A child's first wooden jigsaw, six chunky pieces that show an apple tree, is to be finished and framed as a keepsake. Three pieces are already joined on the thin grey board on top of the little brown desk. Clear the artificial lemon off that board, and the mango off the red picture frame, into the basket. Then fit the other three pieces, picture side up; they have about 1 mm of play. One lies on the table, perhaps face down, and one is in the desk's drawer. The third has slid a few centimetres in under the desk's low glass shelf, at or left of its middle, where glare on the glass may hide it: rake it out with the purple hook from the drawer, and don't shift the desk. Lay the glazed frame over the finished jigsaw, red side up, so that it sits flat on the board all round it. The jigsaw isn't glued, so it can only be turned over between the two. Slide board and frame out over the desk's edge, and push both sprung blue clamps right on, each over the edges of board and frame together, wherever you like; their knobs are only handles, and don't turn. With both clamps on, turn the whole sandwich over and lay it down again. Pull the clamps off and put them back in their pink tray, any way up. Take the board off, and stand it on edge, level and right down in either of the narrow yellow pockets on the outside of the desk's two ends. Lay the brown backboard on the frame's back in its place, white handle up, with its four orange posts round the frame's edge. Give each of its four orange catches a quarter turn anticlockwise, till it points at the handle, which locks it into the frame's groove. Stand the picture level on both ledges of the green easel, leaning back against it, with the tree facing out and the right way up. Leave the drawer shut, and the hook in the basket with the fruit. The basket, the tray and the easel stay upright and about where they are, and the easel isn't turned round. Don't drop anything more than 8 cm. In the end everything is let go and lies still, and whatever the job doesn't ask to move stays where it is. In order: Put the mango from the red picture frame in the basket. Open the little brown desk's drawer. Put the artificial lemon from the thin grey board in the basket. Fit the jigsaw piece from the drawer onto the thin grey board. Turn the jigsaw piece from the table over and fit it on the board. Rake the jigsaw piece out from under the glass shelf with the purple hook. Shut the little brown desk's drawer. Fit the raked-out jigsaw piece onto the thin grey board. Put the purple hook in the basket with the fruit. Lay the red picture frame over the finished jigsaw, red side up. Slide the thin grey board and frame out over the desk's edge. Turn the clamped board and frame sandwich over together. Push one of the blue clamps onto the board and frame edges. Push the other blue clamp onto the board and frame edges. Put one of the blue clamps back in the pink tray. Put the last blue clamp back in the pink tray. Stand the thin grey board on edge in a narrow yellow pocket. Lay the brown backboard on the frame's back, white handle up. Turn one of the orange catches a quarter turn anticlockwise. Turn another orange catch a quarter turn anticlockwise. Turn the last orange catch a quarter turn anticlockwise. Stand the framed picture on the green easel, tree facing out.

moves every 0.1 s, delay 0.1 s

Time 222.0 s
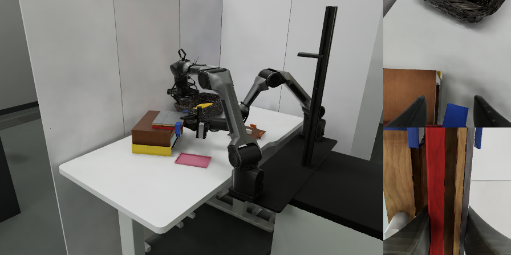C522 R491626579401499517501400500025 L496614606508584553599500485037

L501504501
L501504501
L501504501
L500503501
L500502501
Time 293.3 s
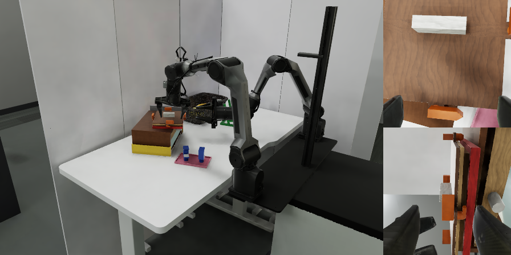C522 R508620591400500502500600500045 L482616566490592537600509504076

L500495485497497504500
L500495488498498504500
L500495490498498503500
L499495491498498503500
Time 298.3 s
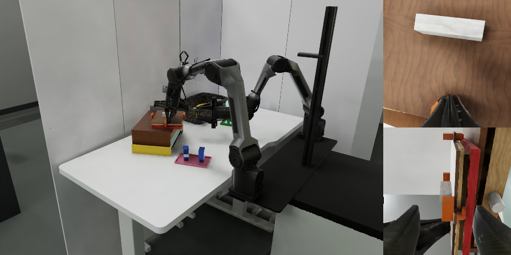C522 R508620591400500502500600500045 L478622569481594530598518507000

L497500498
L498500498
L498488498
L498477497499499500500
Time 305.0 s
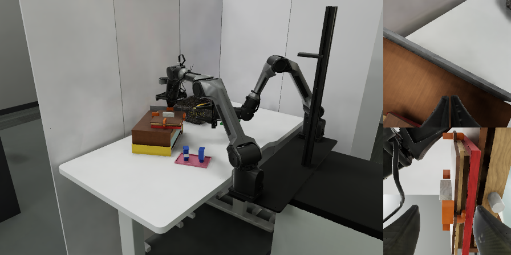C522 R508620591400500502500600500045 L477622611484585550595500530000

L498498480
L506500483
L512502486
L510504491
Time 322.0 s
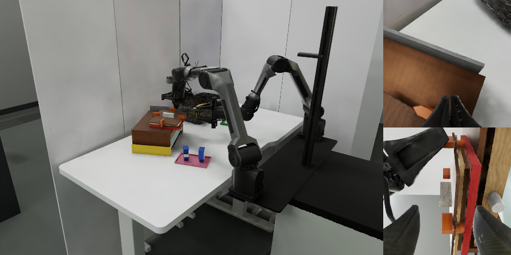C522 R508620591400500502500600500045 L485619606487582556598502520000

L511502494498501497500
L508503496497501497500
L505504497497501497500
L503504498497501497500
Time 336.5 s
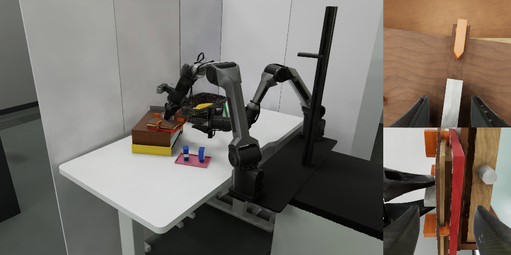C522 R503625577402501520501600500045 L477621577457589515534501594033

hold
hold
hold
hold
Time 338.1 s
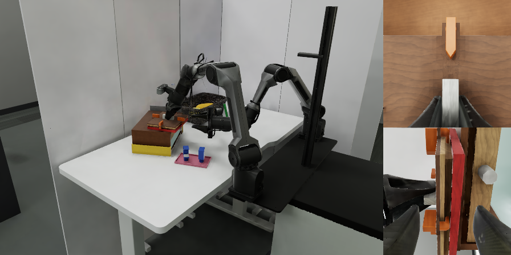C522 R503625578402501519501600500045 L477622577457589516535500594017

R476509512500487497500 L500499500500500500527
R474507505502491497500 L500499500500500500507
R474504499502495498500 L501487500
R474502495502497498500 L501475499
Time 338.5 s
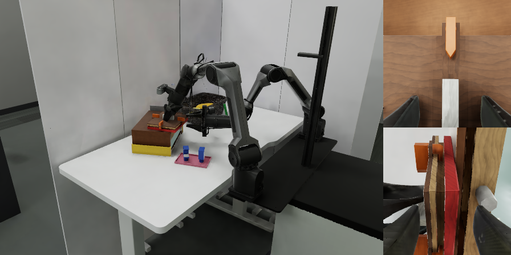C522 R497627584401502511502600500045 L477622577457589516535500594049

R484500495501498499500 L510466497498506502500
R493497497500499500500 L519462494497511503500
R499498498 L529463495496518506500
R500500498 L534466497496521507500
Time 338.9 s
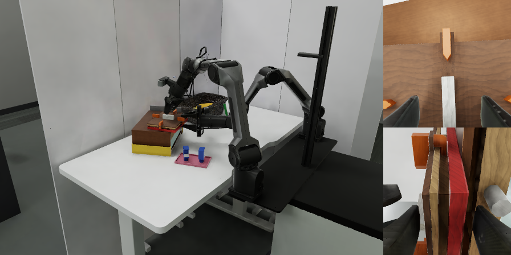C522 R491626582400501509501600500045 L479612578456588518541502591049

R500500498 L537472494495523509500
R500499498 L536476491494523509500
R500500498 L534477490495523510500
R500500498 L533477490496523510500
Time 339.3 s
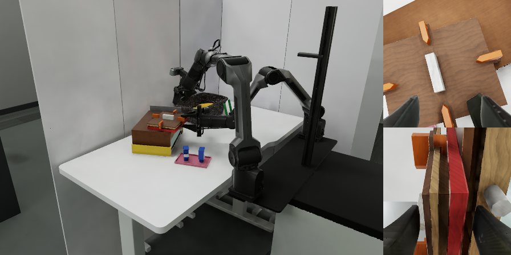C522 R491626582400501509501600500045 L489603577454585525559508580049

R500500498 L532478489496523511500
R500500498 L532478489496524511500
L531480488496524512500
L530481487497523512500
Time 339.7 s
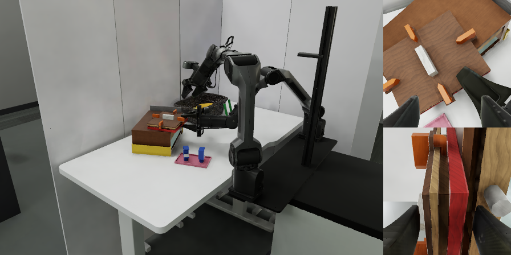C522 R491626582400501509501600500045 L500595573453581535578520559049

L529483485497523512500
L528483484497523512500
L527485483497523512500
L526486483497523513500
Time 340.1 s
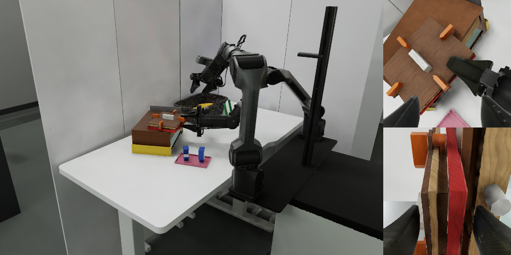C522 R491627582400501509501600500045 L510590568454577544587531538049

L525488482498522513500
L525489482498522513500
L523490481498522513500
L522491481498522514500
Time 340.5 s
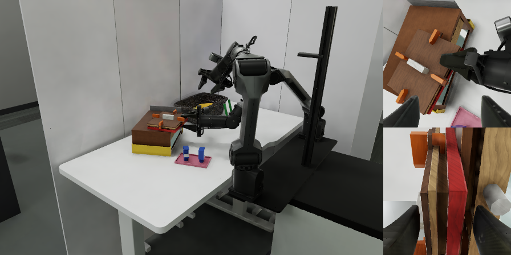C522 R491627582400501509501600500045 L517586563455573552589542517049

L521493480498522514500
L520495480499522514500
L519496480499522514500
L518497480499522515500
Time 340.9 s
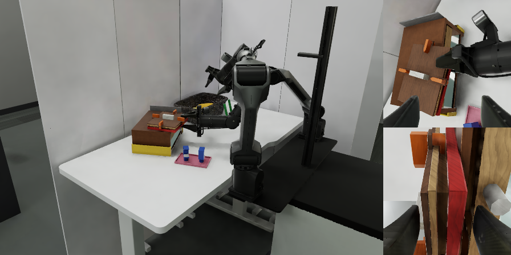C522 R491627582400501509501600500045 L524583556460567562583556492049

L517499480500521515500
L516500480500521515500
L514502480500521516500
L513503481500520516500
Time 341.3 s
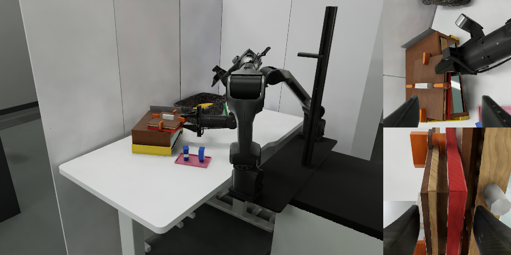C522 R491627582400501509501600500045 L530583550466562571569568474049

L509503487501514511500
L508503489501513510500
L508503489501512509500
L508504489501513510500
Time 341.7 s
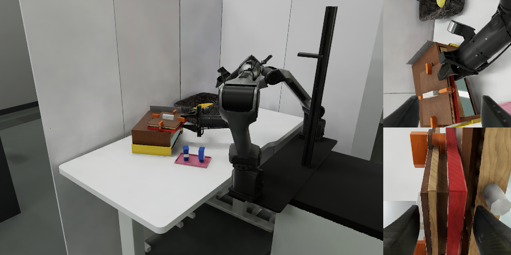C522 R491627582400501509501600500045 L533583545471558576554576464049

L505503492501509507500
L504503493501508506500
L504503493501508506500
L505504493501509507500
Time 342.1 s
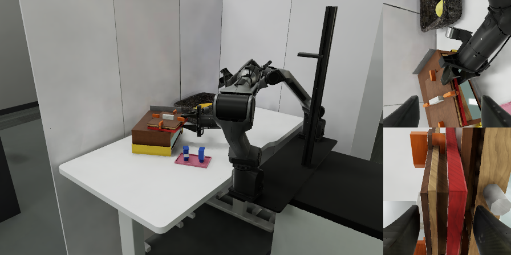C522 R491627582400501509501600500045 L534583542474554580545580460049

L506505493501509507500
L505505493501508507500
L504503495501505505500
L502502498500503503500
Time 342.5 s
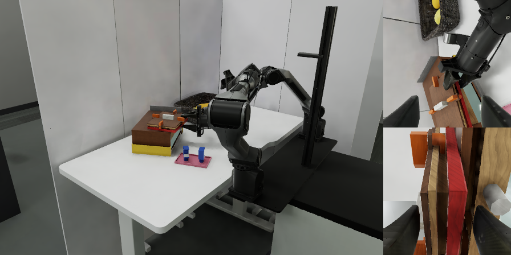C522 R491627582400501509501600500045 L536584540478552583536583457049

L499502498
L498503498
L499503498
L500503498
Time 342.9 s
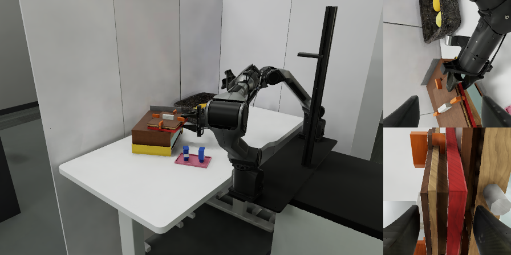C522 R491627582400501509501600500045 L536584540478551583532584457049

L500503498
L500502499
hold
hold
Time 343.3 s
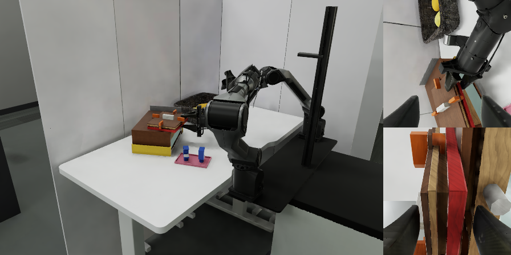C522 R491627582400501509501600500045 L536585539479551583533584457049

hold
hold
R500499500500500500460
R500500500500500500460
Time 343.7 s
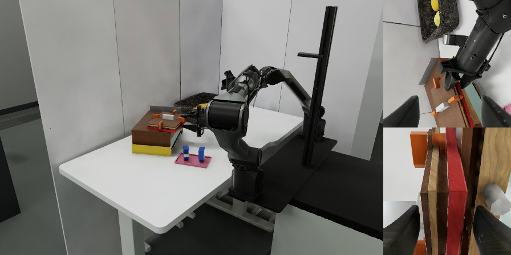C522 R491627582400501509501600500038 L536585539479552583533584457049

R500499500500500500469
R500502500500500500475
R500502500500500500475
R500502500500500500475
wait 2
R501490499
R501478498
R512464497496500497490
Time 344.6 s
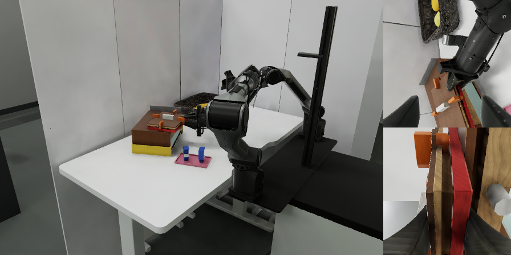C522 R491626582400502508502600500025 L536585540479551583533584457049

R522450498493500495490
R532448497490500495490
R536449497488500497490
R538451498487500498490
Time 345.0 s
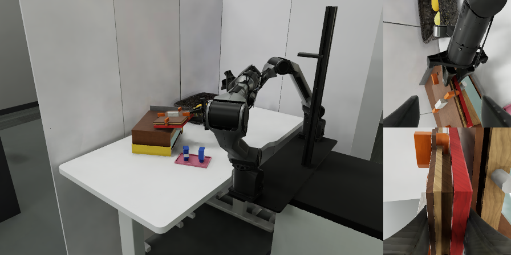C522 R499619581401516507515599493025 L536585540479551583533584457049

R526460500489501501490
R527465500489501501490
R531467500488501501490
R539467499487501499490
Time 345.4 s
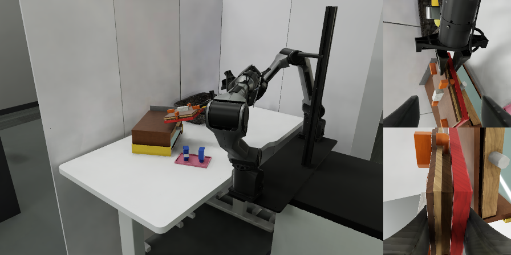C522 R510613580403524504523596484025 L536585540479551583533584457049

R527469499489501501490
R528471500489501501490
R532474500489501501490
R537476500488501500490
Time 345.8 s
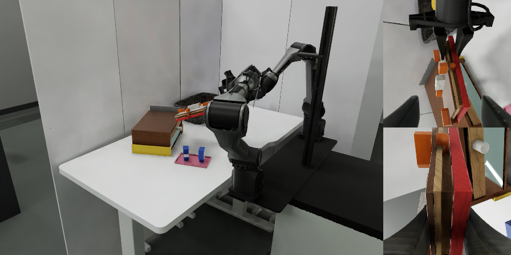C522 R521610579405532501530592474025 L536585540479551583533584457049

R528477499490501501490
R523479500490501502490
R520480500491502502490
R519481501492502503490
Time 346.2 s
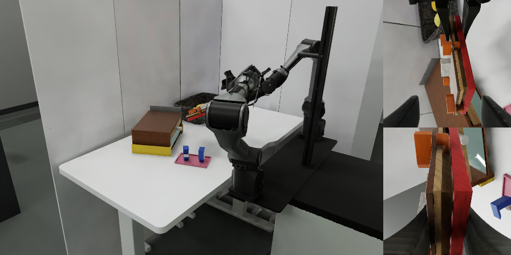C522 R532609578407537497536587467025 L536585540479551583533584457049

R515482500493501503490
R512482501494501504490
R509482501495501504490
R507482501496502505490
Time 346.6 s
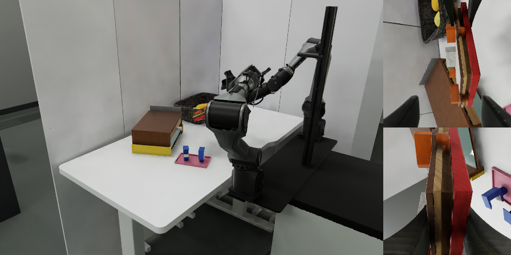C522 R538609578409540495539584462025 L536585540479551583533584457049

R506482501496502505490
R505482501496502505490
R505482502496501504490
R503482502496501505490
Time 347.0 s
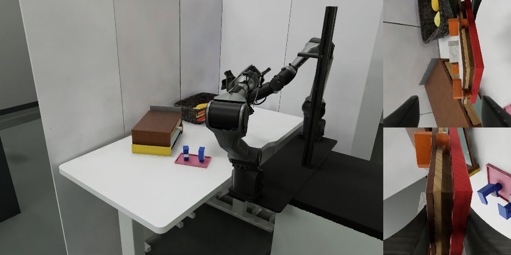C522 R541609577409542493541582460025 L536585540479551583533584457049

R500482502497502505490
R498482502498502506490
R496481502498502506490
R496481502498502506490
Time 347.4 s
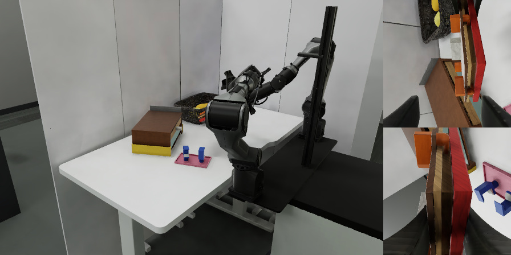C522 R543609577410543492542581458025 L536585540479551583533584457049

R496481502499502506490
R496483502499502506490
R496486502499502505490
R496490501500501504490
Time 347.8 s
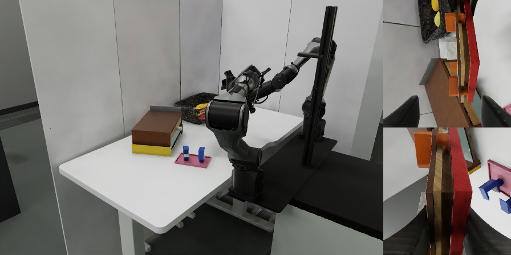C522 R542607577409540493539581457025 L536585540479551583533584457049

R498494501
R499498500
hold
hold
